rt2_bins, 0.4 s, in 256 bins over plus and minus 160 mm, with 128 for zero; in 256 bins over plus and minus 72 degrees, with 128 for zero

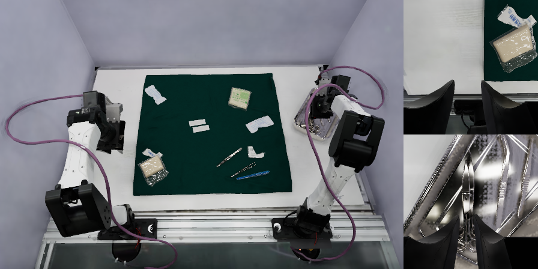R 453 -436 40, 53 -1 -85, 0 -100 1, 21. L 242 346 152, 28 0 -96, 0 -100 0, 38. Camera -161 42 963, 49 0 -87, -1 -100 0

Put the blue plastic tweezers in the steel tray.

0 111 143 173 128 131 118 188 128 128 128 128 128 128 142
